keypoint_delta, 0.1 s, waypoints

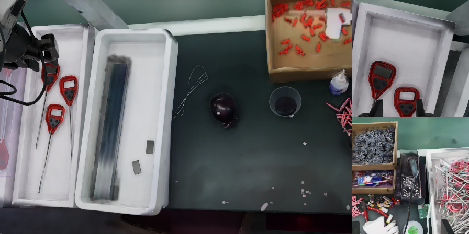R 423 582 77, 2 87 49, 100 2 -6, 89. L -488 799 305, 0 100 0, 99 0 16, 41. Camera 985, -25 95 21, 97 25 0

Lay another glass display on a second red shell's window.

L536502465495500527508501471
